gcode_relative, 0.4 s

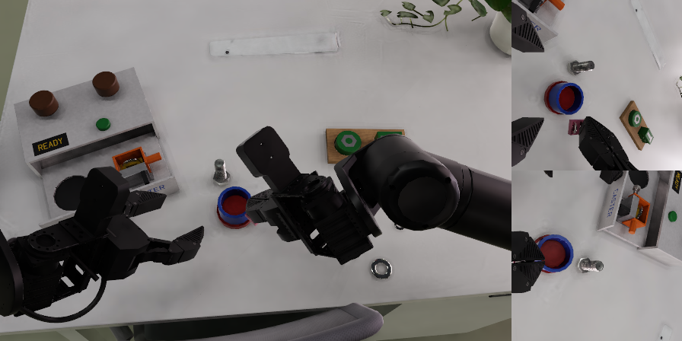R 439 11 92, 42 33 -84, 62 -78 0, 1. L 420 135 112, 50 -51 -70, -71 -70 0, 80. Camera 147 37 767, 47 -4 -88, -8 -100 0

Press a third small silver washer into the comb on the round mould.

T1 G91 G1 X-6.3 Y5.8 Z-1.9 A0.1 B0.2 C1.0 S0.0
T2 G91 G1 X0.0 Y0.0 Z0.0 A0.0 B0.0 C0.0 S79.7
